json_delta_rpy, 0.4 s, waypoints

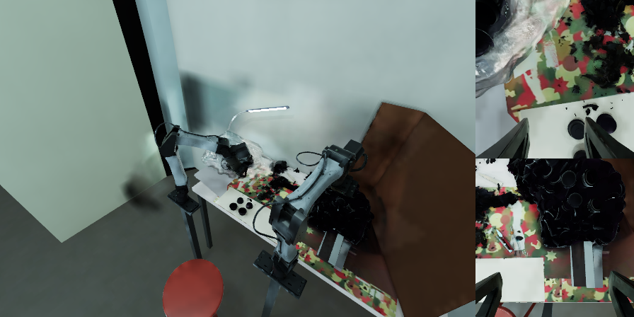R 279 -351 326, 49 1 -87, 1 -100 -1, 98. L 269 96 160, 46 -7 -88, -13 -99 1, 50. Camera -382 -388 881, 63 49 -61, 62 -79 0

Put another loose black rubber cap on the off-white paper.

{"right": {"position": {"x": 0.0, "y": 0.0, "z": 0.2}}, "left": {"position": {"x": 117.2, "y": 128.7, "z": 29.1}, "rotation": {"roll": 6.0, "pitch": 4.0, "yaw": 19.7}, "grip": 0.52}}
